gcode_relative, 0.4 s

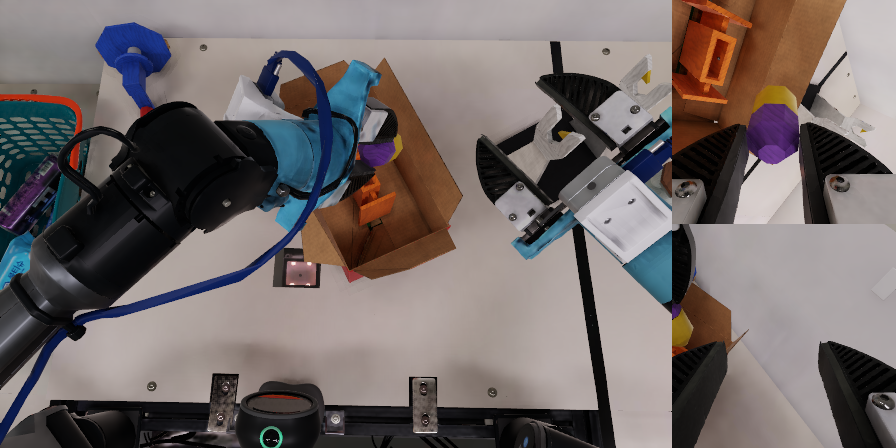R 328 -197 301, 80 57 -18, 56 -62 55, 61. L 319 -63 247, 42 -51 -75, 62 -44 65, 33. Camera 110 -32 700, 27 1 -96, 1 -100 -1

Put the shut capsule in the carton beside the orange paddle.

T1 G91 G1 X-3.5 Y-47.0 Z-5.6 A4.5 B3.2 C-9.4 S65.0
T2 G91 G1 X-15.7 Y-15.7 Z-17.4 A7.0 B-1.3 C-6.1 S0.0
